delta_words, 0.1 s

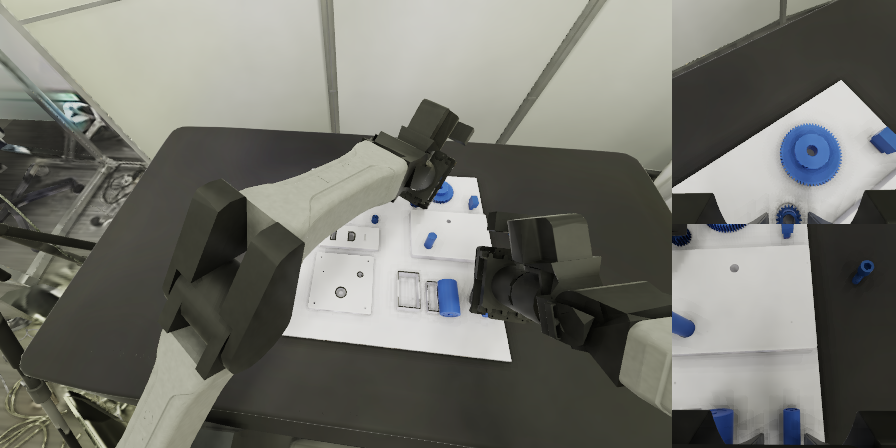R 230 487 144, 8 86 51, 99 0 -16, 34. L 147 477 363, 44 73 52, 77 0 -64, 32. Camera 512, -4 84 53, 100 4 0

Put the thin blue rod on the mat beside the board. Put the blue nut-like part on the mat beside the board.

R right 4 down 4 near 1 tipnear 1 open 2 L down 3 near 1 tipaway 0 open 1
